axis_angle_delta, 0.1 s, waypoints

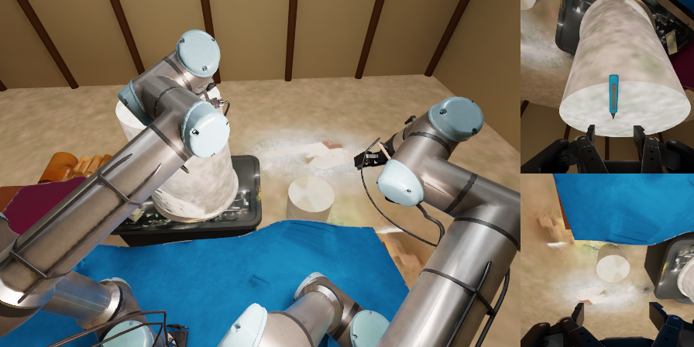R 379 -369 437, 50 0 -87, 2 100 0, 88. L 560 165 577, 69 34 -64, -45 89 -1, 56. Camera -107 -34 945, 68 -1 -73, -3 -100 -2

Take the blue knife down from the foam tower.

left position: 0.7 0.5 -2.0; rotation: -0.36 0.11 -0.93 0.2; gripper: 5.6
